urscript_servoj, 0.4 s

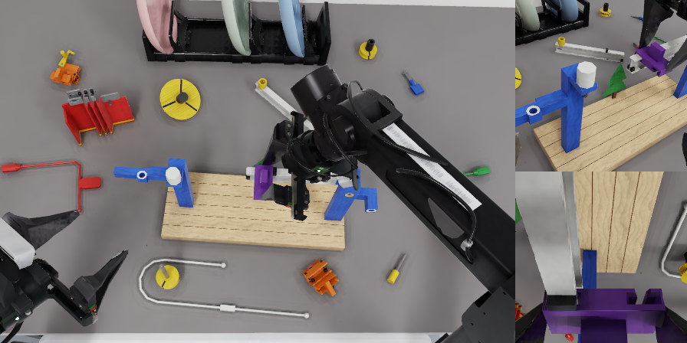R joints 31 97 89 -60 -27 128, 294 -35 174, 2 51 -86, -100 4 0, 57. L joints -8 22 46 -48 31 7, 167 189 273, 70 -60 -38, -61 -78 11, 86. Camera -5 9 853, 42 -4 -91, 0 -100 4
servoj([0.5353, 1.7010, 1.5508, -1.0422, -0.4677, 2.2364]) # right
rq_move(86) # right
servoj([-0.1480, 0.3804, 0.8042, -0.8324, 0.5477, 0.1164]) # left
rq_move(0) # left

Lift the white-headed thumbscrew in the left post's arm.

servoj([0.5337, 1.7103, 1.5671, -1.0636, -0.4657, 2.2337]) # right
rq_move(41) # right
